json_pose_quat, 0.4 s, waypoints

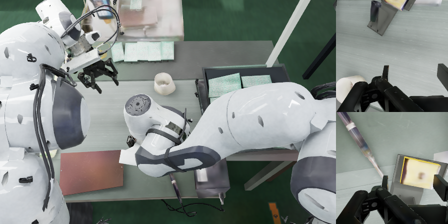R 324 119 90, 0 -1 -100, 16 99 -1, 69. L 550 277 187, -31 -40 -86, -25 91 -33, 72. Camera 9 53 951, 49 0 -87, -1 -100 0
{"right": {"position": [0.324, 0.119, 0.090], "rotation": [0.000, -0.079, -0.997, 0.007], "gripper": 0.069}, "left": {"position": [0.550, 0.277, 0.187], "rotation": [0.181, 0.097, -0.960, 0.189], "gripper": 0.072}}

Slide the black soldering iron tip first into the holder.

{"right": {"position": [0.246, 0.036, 0.093], "rotation": [0.002, 0.162, -0.987, 0.003], "gripper": 0.046}}
